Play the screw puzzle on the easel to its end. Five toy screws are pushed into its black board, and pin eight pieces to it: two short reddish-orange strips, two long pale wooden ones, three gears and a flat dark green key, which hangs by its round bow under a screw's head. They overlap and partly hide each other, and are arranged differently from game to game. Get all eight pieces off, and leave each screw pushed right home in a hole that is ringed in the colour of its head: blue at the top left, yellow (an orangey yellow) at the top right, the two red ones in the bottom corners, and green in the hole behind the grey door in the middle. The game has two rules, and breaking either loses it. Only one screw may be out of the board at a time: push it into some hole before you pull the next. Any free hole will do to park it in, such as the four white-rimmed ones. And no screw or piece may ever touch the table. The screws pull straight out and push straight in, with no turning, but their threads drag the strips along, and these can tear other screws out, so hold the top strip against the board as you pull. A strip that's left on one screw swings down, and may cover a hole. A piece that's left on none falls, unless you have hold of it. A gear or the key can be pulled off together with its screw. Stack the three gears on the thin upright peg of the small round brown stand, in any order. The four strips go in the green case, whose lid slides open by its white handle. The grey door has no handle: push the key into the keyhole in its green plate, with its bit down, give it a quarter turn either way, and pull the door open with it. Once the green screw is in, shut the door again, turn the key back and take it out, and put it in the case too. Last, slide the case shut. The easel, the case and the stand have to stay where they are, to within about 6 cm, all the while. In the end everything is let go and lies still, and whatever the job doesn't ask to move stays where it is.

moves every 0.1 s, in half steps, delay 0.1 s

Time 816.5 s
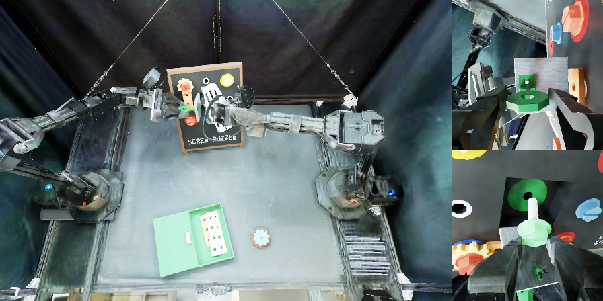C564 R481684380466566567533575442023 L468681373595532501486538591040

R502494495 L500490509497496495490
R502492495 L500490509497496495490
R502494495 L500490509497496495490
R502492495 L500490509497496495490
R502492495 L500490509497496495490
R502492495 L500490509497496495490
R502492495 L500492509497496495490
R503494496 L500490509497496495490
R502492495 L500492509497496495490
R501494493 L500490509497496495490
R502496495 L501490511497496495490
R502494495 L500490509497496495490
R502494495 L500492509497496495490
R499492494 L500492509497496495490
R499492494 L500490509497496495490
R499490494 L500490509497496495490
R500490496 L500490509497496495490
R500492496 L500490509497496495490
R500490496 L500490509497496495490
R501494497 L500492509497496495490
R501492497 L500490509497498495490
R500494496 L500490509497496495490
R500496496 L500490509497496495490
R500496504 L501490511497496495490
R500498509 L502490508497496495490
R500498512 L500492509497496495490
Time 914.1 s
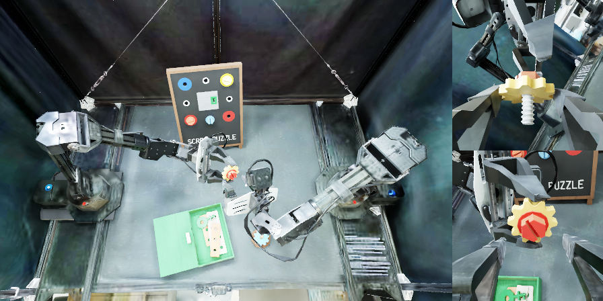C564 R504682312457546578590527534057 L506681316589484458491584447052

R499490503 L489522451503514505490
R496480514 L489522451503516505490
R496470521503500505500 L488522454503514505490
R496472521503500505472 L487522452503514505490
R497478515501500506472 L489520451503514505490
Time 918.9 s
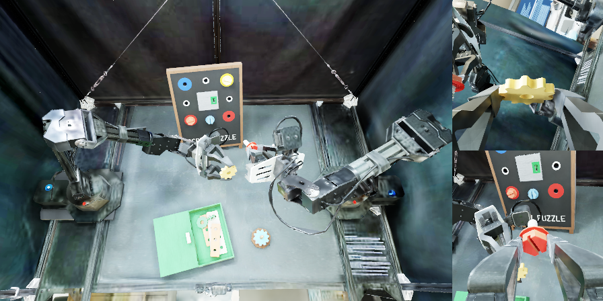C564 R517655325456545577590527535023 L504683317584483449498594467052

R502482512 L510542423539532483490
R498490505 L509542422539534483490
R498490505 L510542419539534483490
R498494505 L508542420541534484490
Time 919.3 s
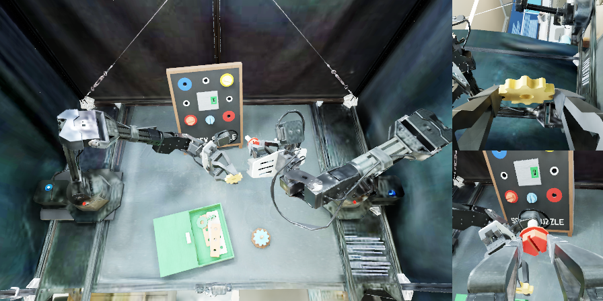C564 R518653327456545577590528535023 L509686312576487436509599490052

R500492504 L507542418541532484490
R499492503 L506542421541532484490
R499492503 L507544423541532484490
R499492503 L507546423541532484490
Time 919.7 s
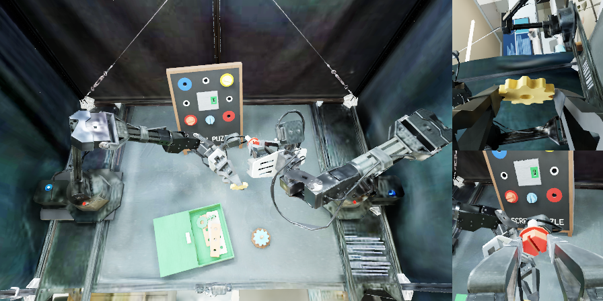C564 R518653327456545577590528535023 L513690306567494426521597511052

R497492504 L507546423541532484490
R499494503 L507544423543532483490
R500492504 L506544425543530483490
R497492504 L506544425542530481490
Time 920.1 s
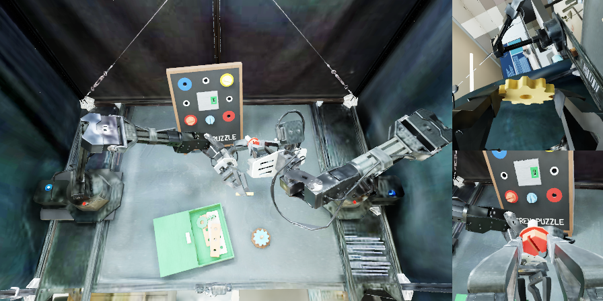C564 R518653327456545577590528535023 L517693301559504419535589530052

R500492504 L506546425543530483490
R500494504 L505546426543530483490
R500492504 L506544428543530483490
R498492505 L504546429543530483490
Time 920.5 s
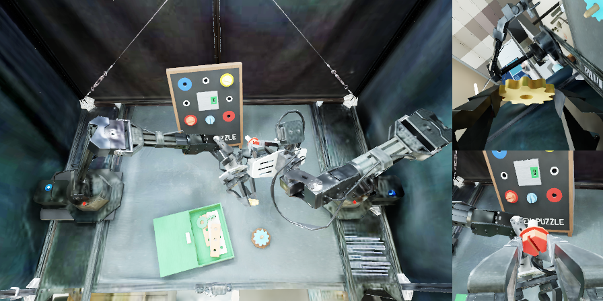C564 R518653327456545577590528535023 L520697296552514416547577542052

R497492504 L507546430543530483490
R499492503 L507544430543530483490
R499492503 L508544432545528482490
R499492503 L507542434544528480490
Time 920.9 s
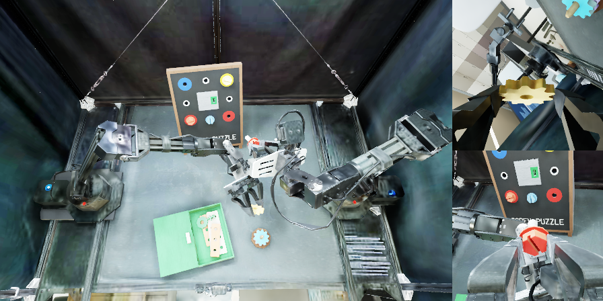C564 R518653327456545577590528535023 L524701290546527415561560552052

R499492503 L506542433544528480490
R499492503 L507540434544528480490
R499494503 L507542434545528482490
R497492504 L507542434545528482490
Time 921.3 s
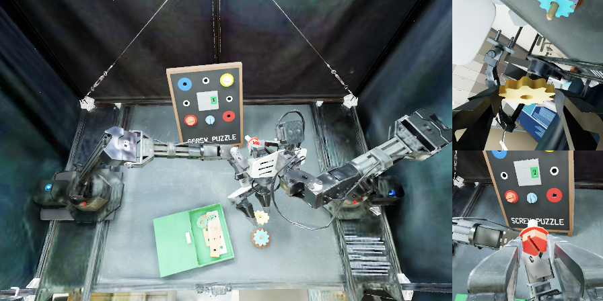C564 R518653327456545577590528535023 L528705285541540418573539556052

R499492503 L508542436544526480490
R500492504 L505544440544526480490
R500492504 L502548446544526480490
R500492504 L494554453538524486490
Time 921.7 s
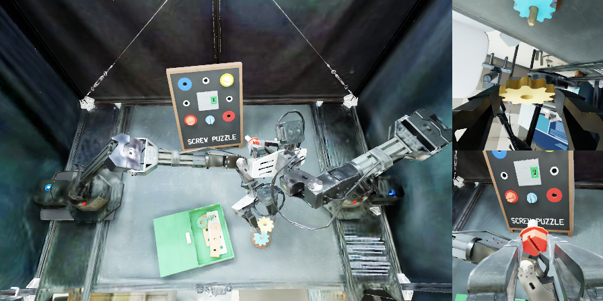C564 R518653327456545577590528535023 L531710280539553425582517554052

R499494503 L491556459531520490490
R497494504 L488554466527516494490
R500492504 L487542468519512496490
R500492504 L484538468513512499490
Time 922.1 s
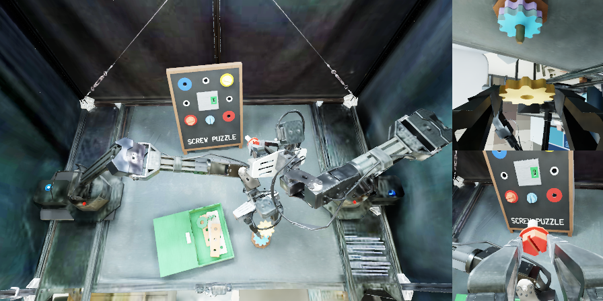C564 R518653327456545577590528535023 L532716278538561430587503550052

R500492504 L482538469512510500490
R498494505 L480544468513510502490
R500494504 L479546466513510502490
R499492503 L479540466511512503490
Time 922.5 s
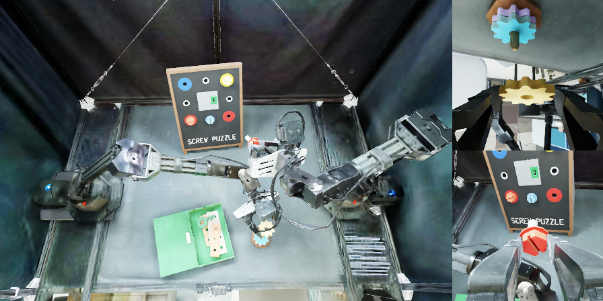C564 R518653327456545577590528535023 L533718279540562432587499550052

R499492503 L478538464507510505490
R498494505 L479532466507510505490
R500494504 L479528466507510505490
R498498501 L480522468507508505490
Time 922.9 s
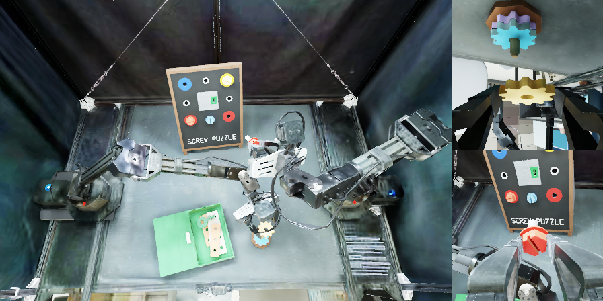C564 R518653327456545577590528535023 L533720278539562432587499549052

R498502501 L482518471506508503490
L483520473506508503490
L482518471506508503490
L481518470506508503490
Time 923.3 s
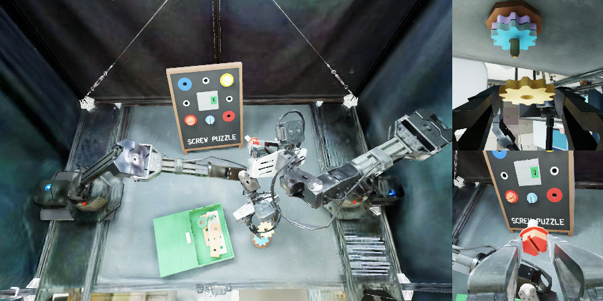C564 R518653327456545577590528535023 L533720278539562432587499549052

L482520471507508505490
L481522470507508505490
L481518470506508503490
L482518471506508503490
L481520470507508505490
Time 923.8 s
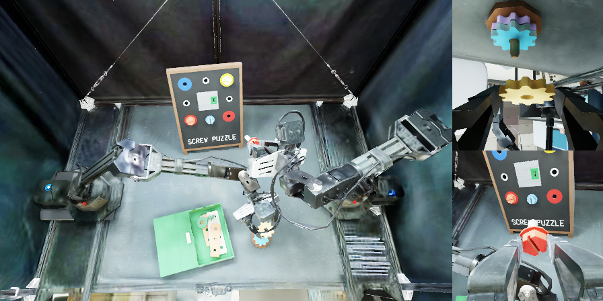C564 R517653327456544578589528535023 L533720278539562432587498549052

L482518471507508505490
L481522470507508505490
L482518471508508502490
L481518470506508503490
L481518470506508503490
L481520470507510505490
L481520470507510505490
L482516471506508503490
L483518470508508502490
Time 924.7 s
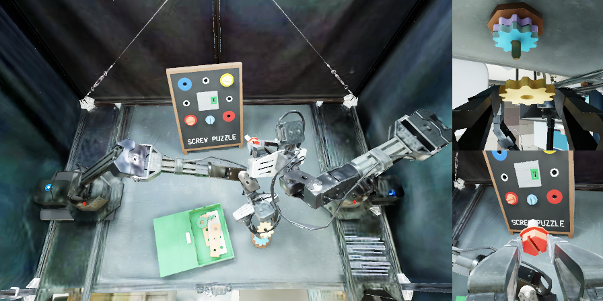C564 R517653327456544578589528535023 L532720278539562432587499549052

L483516470506508503490
L483518470506508503490
L483518470506508503490
L483518470506508503490
L483518473506508503490
L482518469506508503490
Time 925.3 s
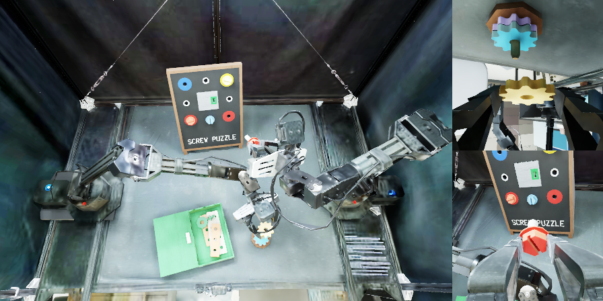C564 R517653327456544578589528535023 L533720278539562432587499549052

L484516475506506503490
L485516477506506503490
L485514477505506504490
L485510477504506503490
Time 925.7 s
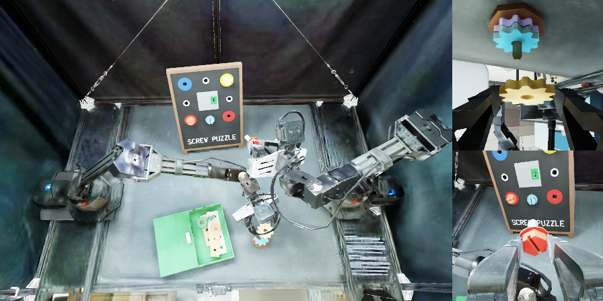C564 R517653327456544578589528535023 L532721278538563432588498548052

L486512478505506504490
L484518475505506504490
L483520473506508503490
L482524471505508504490
L478526469505508504490
L479532471505508504490
L479530471505508504490
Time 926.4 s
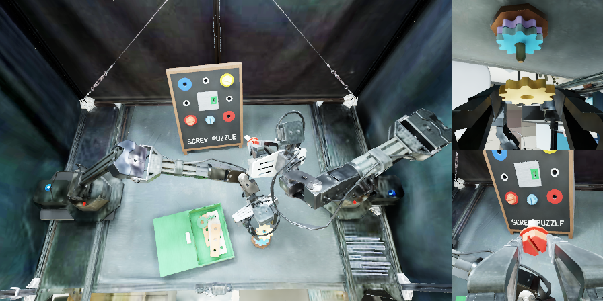C564 R517653327456544578589528535023 L532722277537563432588498547052

L478532469505510504490
L479530471505510504490
L479530471503508505490
L479526471505508504490
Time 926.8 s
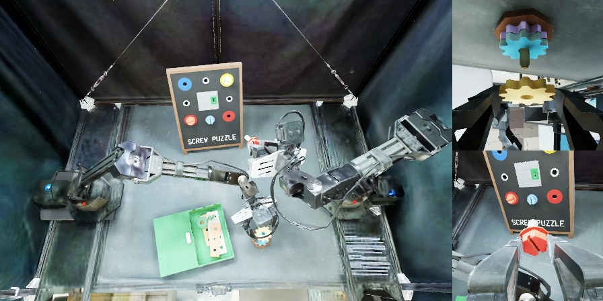C564 R517653327456544578589528535023 L531724276536564432589498546052

L480526472505508504490
L482522476505508504490
L482520476505506504490
L483520478505506504490
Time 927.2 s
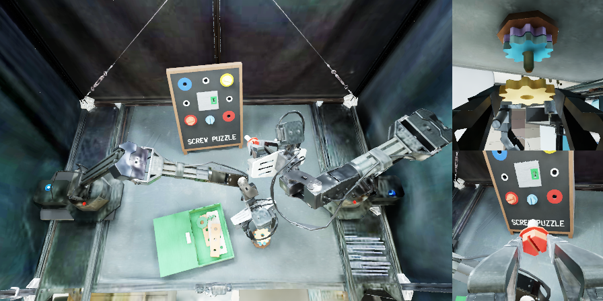C564 R517653327456544578589528535023 L530725275535564431589499545052

L483518478505506504490
L481520479505506504490
L484516479505506504490
L483516478505506504490
L484514479504506503490
L486516478504506503490
L486514478504506503490
L484516479505506504490
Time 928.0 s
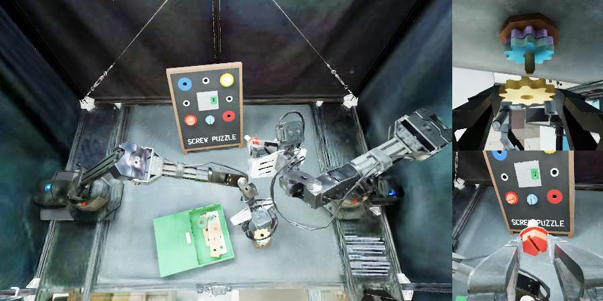C564 R517653327456544578589528535023 L530726275535564431589499545052

L484516479505506504490
L484516479505506504490
L486514478504506503490
L484514479504506503490
L486516483505506504490
L488512486504504503490
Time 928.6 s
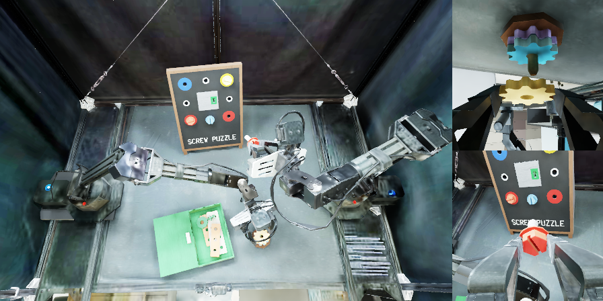C564 R517653327456544578589528535023 L529726274534564432590499544052

L490510487
L491508489
L489508485
L490508487
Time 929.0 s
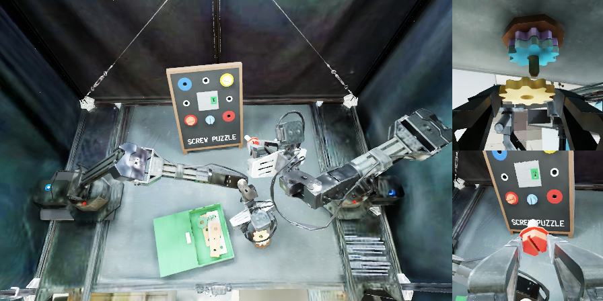C564 R517653327456544578589528535023 L529727274534565432590499544052

L489508485
L489508485
L490508487
L492506486
L492506486
L489508485
L494508490
L494508490
L495510491500502500490
L498506492
L496508493
L493510492
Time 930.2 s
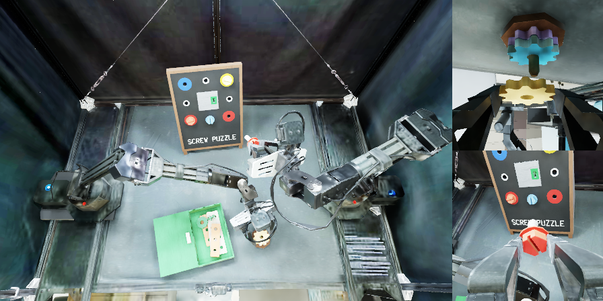C564 R517653327456544578589528535023 L529726273535564431590499544052

L495510491
L494510494
L494510494
L495506491
L493508492
L494508494
L494508494
L493508492
L493508492
L495506491
L494508494
L493508492
L494506494
L493508492
L495506496
L493506492
L495506496
L494506494
L494506494
L494506494
L493506492
L495506496
L495504496
L494504494
L498502497
L498504501500500500490
L500504504
L501504506
L501504506
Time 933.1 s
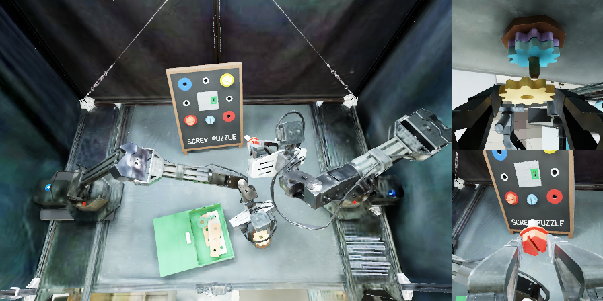C564 R517653327456544578589528535023 L529727273534564431590499544052

L501504506
L501502506
L500500504
L502502508
L503500505
L501502506
L501502506
L503500505
L503500505
L502500503
L501502506
L503500505
L502502508
L501500506
L502502508
L501500506
L503500505
L504500507
L501500506
L503500505
L501500506
L503500505
L501500506
L501500506
L503500510
L505498509500498500490
L507498512
L510496513499496498490
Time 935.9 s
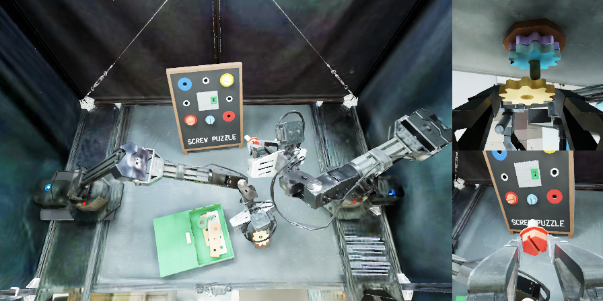C564 R517653327456544578589528535023 L529728274534564431590500544052

L509496511
L507496508
L504496507
L504498507
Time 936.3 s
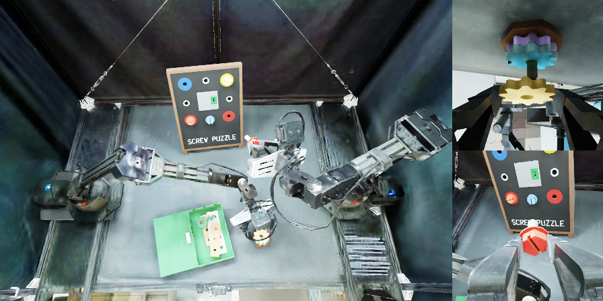C564 R517653327456544578589528535023 L530727274535563431589500545052

L504498507
L504496507
L504500507
L504496507
L504498507
L504496507
L504498507
L504496507
L504498507
L504498507
L504498507
L504498507
L502498503
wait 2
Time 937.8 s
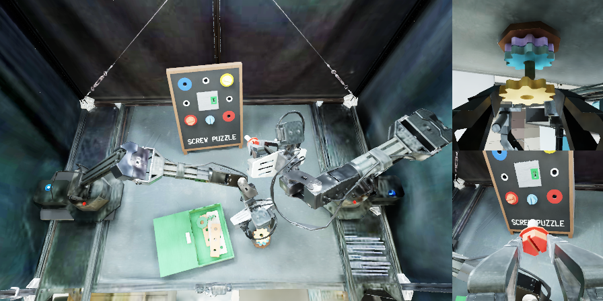C564 R517653327456544578589528535023 L530727275535563431589500545052

hold
L501498497
L498498492
L499502489
L498502488
L498510488503502501490
L496516489
L495516487
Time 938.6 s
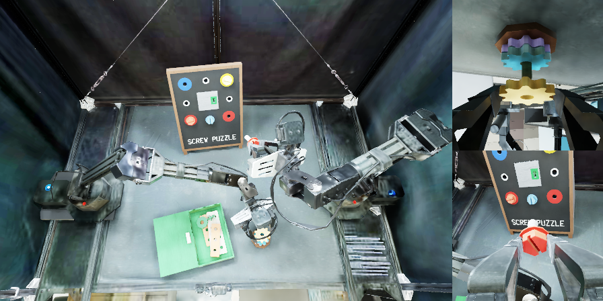C564 R517653327456544578589528535023 L530728276536564432589499546052

L497512486512502505490
L495516487522502511490
L496514484528502514490
L494518481529504516490
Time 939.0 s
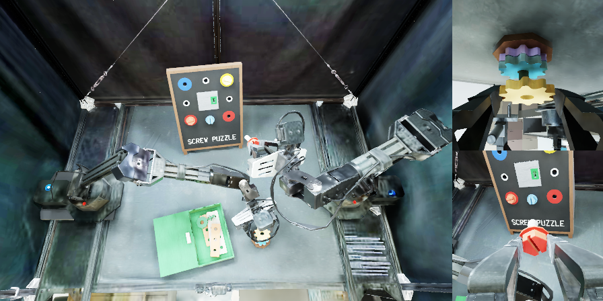C564 R517653327456544578589528535023 L531730277534570438588499547052

L493524479525504511490
L494530481519504510490
L491528480513504507490
L488534482508504507490
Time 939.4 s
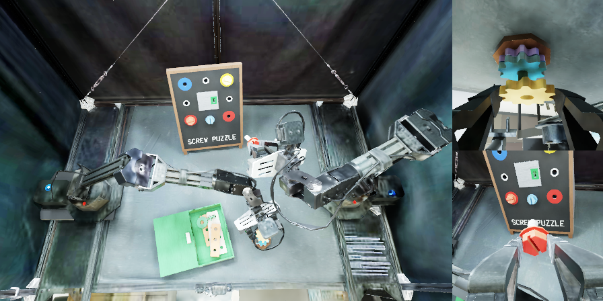C564 R517653327456544578589528535023 L532730276530579447589497546052

L500500500500500500490
L500500500
L498504497
L495506496
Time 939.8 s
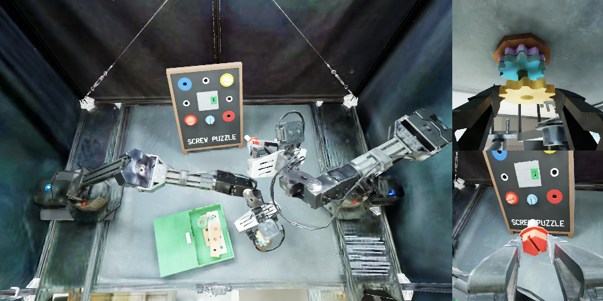C564 R517653327456544578589528535023 L532730276531580448589496546052

L495506496
L494506494
L493508492501502502490
L494504490
L493506488
L492506486
L491506484
L491506484
L493506488
L491508489
L493506488
L492508486
L490506487
L492506486
L492506486
L492506486
L493506488
L492506486
L492504486
L492504486
L491506484
L492508486
L492506486
L493506488
L492506486
L492506486
L492504486
L492506486
L492506486
L491506489
L500500500500500500490
L500500500
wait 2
L500490500
L499482498
L499476498494502497490
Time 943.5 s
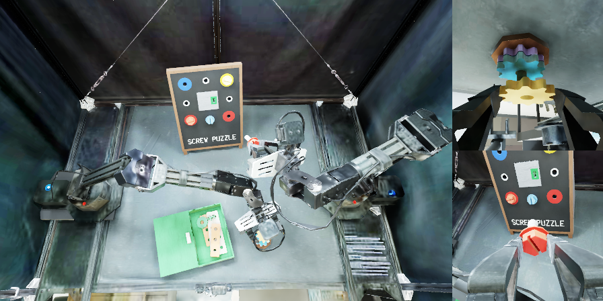C564 R517653327456544578589528535023 L532730276530580448589497546052

L503472501484502493490
L502472499478502489490
L505468509473498488490
L506464515472498486490
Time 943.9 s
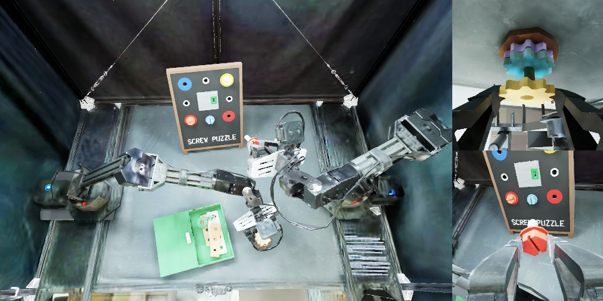C564 R517653327456544578589528535023 L531730274530574440590499544052

L505466513474498487490
L504470511483498491490
L503474505493498495490
L502474503
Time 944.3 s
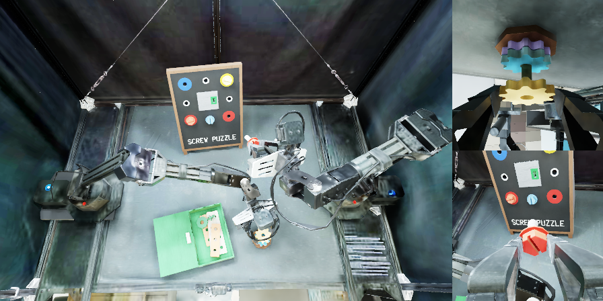C564 R517653327456544578589528535023 L531728275534565432590500544052

L503476505
L501476506
L503476505
L503478505
L504476507
L503478505
L503478505
L504478507
L505476504
L503478505
L503478505
L503476505
L503478505
L503478505
L504476507
L503478505
L503478505
L502478503
L504476507
L503476505
L503482505
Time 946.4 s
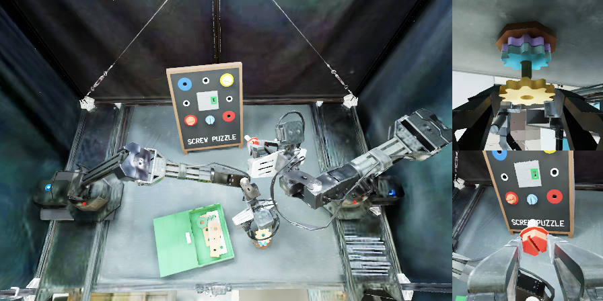C564 R517653327456544578589528535023 L531727275534564432590500545052

L502486508
L501486506
L503486505
L502492499
L501494497
L501496493
L499498489
